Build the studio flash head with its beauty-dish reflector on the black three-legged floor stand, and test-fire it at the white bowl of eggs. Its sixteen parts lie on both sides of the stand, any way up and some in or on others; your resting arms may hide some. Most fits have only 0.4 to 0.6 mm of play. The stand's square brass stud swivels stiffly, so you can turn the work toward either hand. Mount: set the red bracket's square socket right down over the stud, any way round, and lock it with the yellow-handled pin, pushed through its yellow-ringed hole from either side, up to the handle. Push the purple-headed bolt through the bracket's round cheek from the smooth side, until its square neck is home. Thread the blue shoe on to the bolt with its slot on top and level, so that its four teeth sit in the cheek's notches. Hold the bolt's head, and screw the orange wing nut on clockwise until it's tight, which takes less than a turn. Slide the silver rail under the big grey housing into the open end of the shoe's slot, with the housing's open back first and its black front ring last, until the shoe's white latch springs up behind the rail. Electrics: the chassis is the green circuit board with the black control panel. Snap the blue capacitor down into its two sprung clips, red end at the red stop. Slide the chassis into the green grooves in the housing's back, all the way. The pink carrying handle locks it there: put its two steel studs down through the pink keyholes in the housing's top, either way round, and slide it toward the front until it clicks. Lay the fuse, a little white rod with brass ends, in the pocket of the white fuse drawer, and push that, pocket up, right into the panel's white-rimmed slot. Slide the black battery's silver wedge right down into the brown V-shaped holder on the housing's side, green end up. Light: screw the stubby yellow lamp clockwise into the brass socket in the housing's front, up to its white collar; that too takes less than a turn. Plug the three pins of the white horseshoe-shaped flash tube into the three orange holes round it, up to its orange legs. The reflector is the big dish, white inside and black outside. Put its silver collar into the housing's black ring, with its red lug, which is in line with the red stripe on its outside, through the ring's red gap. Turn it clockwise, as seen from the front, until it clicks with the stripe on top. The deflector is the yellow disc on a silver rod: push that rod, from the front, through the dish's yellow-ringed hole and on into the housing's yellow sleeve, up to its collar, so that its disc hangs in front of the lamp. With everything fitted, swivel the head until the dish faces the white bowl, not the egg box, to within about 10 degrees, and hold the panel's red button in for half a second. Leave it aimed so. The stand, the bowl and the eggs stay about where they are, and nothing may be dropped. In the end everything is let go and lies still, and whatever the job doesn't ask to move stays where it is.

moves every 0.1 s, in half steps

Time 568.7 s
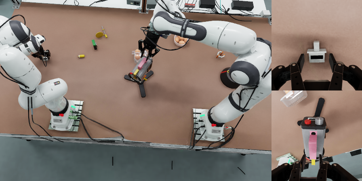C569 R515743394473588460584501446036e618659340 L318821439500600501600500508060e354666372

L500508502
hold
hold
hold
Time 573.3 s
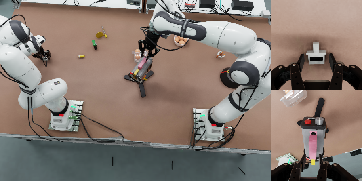C569 R515743394473588460584501446036e618659340 L318822439500600502600500508060e354667373

L500464498
L500448498
L500436498
L500432498
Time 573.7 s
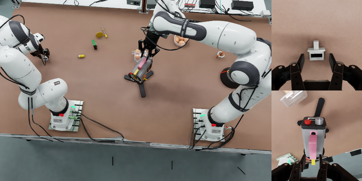C569 R515743394473588460584501446036e618659340 L318816440500600501600500508060e356664370

L500434496
L502454494
L502474492
L502490490
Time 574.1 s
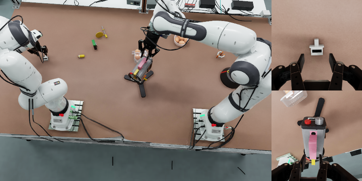C569 R515743394473588460584501446036e618659340 L318809440500600502600500508060e358661365

L504500488
L502502490
L500498496
L498496500
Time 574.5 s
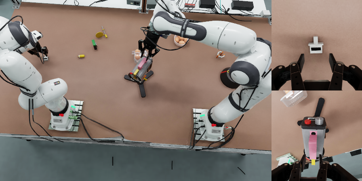C569 R515743394473588460584501446036e618659340 L319810439501600501600499509060e358661365

L498494504
L498496504
hold
hold
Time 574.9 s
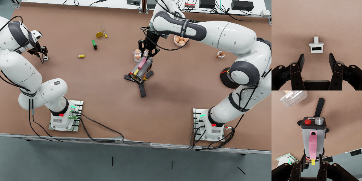C569 R515743394473588460584501446036e618659340 L318809439500600502600500509060e359661364

hold
hold
hold
hold
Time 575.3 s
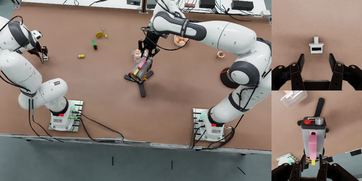C569 R515743394473588460584501446036e618659340 L319809439500600502600500509060e359661364

hold
hold
hold
L498494500500486500500
L500486500500472500500
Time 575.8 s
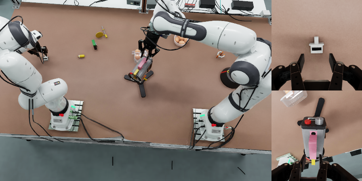C569 R515743394473588460584501446036e618659340 L318809439500600502599500511060e359661364

L500482502500458498500
L502480502500450498500
L504478500500446498500
L506480500498442496500
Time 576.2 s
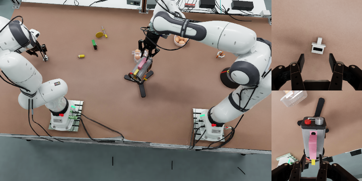C569 R515743394473588460584501446036e618659340 L317807439498600503594501534060e360660364

L508480498498442496500
L510480496498442494500
L508482498498442494500
L508482498500440494500
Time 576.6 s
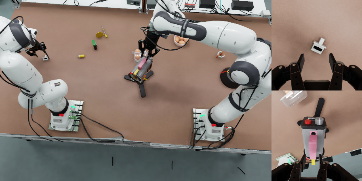C569 R515743394473588460584501446036e618659340 L317806439498600502581501558060e361660363

L510482498500440494500
L510484500500440494500
L512484500500440492500
L512484498500440492500
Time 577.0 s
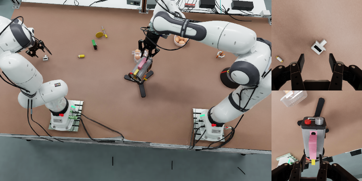C569 R515743394473588460584501446036e618659340 L317804439497600502562500579060e362659362

L512484500500440492500
L512484500500440492500
L514486499500440492500
L514486501500440492500
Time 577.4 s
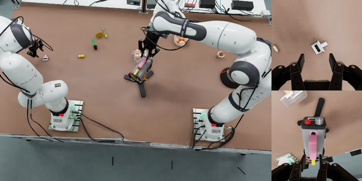C569 R515743394473588460584501446036e618659340 L317803439497600502537499593060e362659361

L514486501500440492500
L512488502500440492500
L512488502500440492500
L512488502500440492500
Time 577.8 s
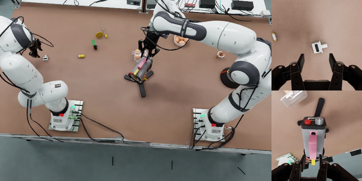C569 R515743394473588460584501446036e618659340 L317803439497600502509499600060e363659361

L512488502500440492500
L512490504502440492500
L512490504502440492500
L512490504502440492500
